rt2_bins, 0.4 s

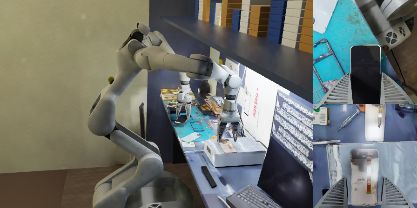R 447 -270 124, 1 0 -100, 100 -2 1, 80. L 312 243 52, -3 -8 -100, -87 50 -1, 65. Base. Camera -119 -1677 867, 12 93 -34, 99 -12 0

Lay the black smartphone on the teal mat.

0 128 128 128 128 128 128 83 129 97 126 129 128 186 143 128 128 128
